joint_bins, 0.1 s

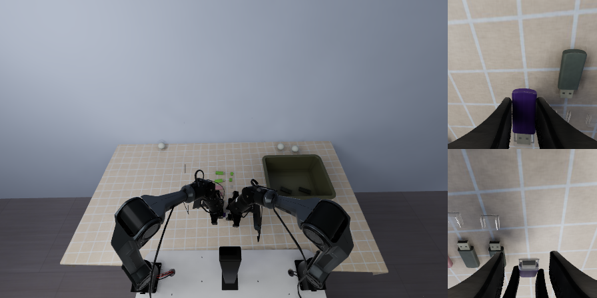R joints 43 102 -54 30 35 113, 215 -10 52, 1 38 -93, -100 4 0, 41. L joints -40 105 -61 -20 46 -115, 216 30 44, -12 -24 -96, 99 -7 -10, 18. Camera -70 9 866, 62 0 -78, -1 -100 -1

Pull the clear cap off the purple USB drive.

128 128 128 128 128 127 107 128 128 128 128 128 128 0
